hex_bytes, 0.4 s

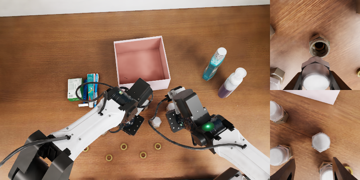R 122 807 242, -21 87 45, 91 0 42, 44. L -44 822 200, 1 100 1, 84 -1 -54, 31. Camera 894, -2 93 37, 100 2 0

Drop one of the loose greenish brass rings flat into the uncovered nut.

8017FF7FE8008008008908008017FB7FF8077FECE3
